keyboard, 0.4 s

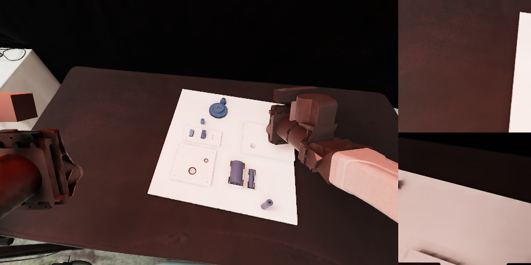R 216 490 313, -9 59 80, 99 0 12, 10. L -215 318 113, -2 68 73, 100 1 2, 23. Camera 528, 1 85 53, 100 -1 0

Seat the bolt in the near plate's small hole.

R> a2 r51 w5 i4 x10
